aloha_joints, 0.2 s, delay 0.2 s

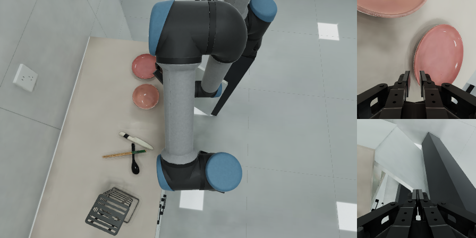R joints -238 -94 145 -120 -88 3, 238 -441 587, -17 33 -93, -88 -48 -1, 1. L joints -252 -39 126 -199 -65 -134, 392 -105 448, 52 -21 -83, 77 -32 56, 15. Camera 134 373 1371, 8 -26 -96, -95 -30 0
[-4.397, -0.688, 2.192, -3.478, -1.128, -2.345, 0.18, -4.148, -1.632, 2.531, -2.096, -1.540, 0.057, 0.01]

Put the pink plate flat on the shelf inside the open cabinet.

[-4.388, -0.668, 2.174, -3.486, -1.131, -2.335, 0.18, -4.152, -1.637, 2.530, -2.092, -1.538, 0.054, 0.00]
